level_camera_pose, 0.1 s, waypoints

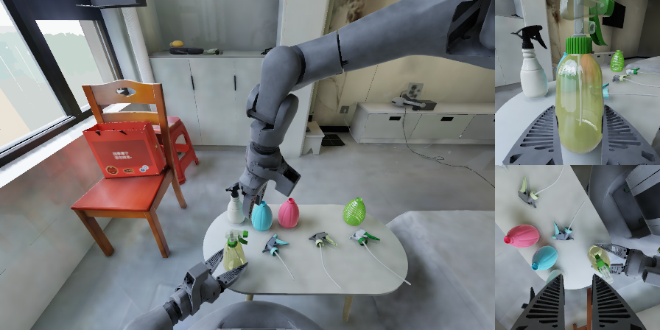R 13 464 420, -11 98 14, -55 6 -83, 51. L -48 686 385, 62 26 74, 77 0 -64, 83. Base. Camera 735, 0 58 81, 100 1 0
R503616355489598514445506417051 L488672346562526574577500436083 B500500500

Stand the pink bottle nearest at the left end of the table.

R526620371481592535421506439052 L488669363554527580583500444045
